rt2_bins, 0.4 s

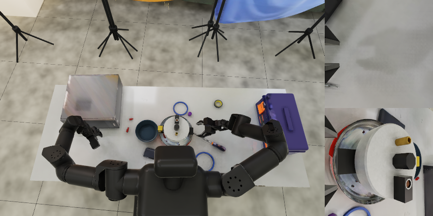R 351 -191 136, 2 71 -71, 100 -3 -1, 73. L 302 500 71, 0 -12 -99, -57 81 -10, 29. Camera -19 35 1404, 38 1 -92, 3 -100 0

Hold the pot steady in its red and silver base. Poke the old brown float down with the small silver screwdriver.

0 128 128 128 128 128 128 79 131 163 126 142 129 111 184
